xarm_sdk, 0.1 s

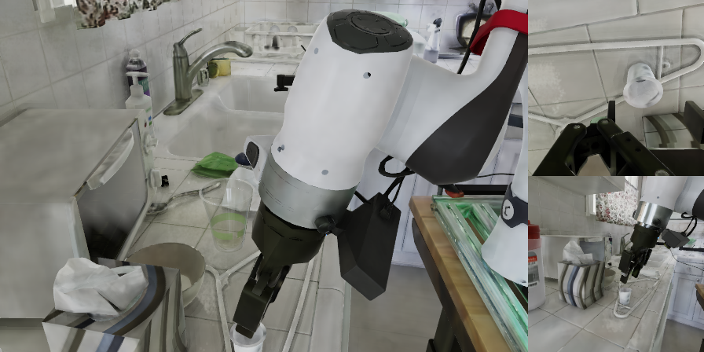R 470 243 289, 26 -11 -96, 34 94 -2, 69. Camera 453 636 673, 2 -89 -46, -100 -2 0
arm.set_servo_cartesian([470.4, 242.7, 289.2, -179.1, 16.4, 160.2])
arm.set_gripper_position(646)

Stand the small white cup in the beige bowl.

arm.set_servo_cartesian([481.2, 239.1, 248.4, -179.7, 16.1, 160.1])
arm.set_gripper_position(640)
